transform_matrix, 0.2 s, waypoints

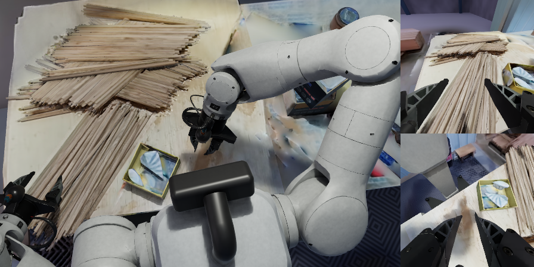R 231 -21 169, -36 32 -88, 64 77 1, 33. L 250 413 164, 76 -28 -59, -34 -94 0, 82. Camera -2 29 1095, 29 -6 -95, -21 -98 0
right matrix: -0.677 0.641 -0.360 0.231 0.557 0.767 0.318 -0.021 0.480 0.015 -0.877 0.169; gripper: 0.033
left matrix: 0.558 -0.343 0.756 0.250 -0.201 -0.939 -0.278 0.413 0.805 0.003 -0.593 0.164; gripper: 0.082

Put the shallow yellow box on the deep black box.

right matrix: -0.681 0.626 -0.379 0.226 0.542 0.779 0.314 0.000 0.492 0.008 -0.871 0.158; gripper: 0.034
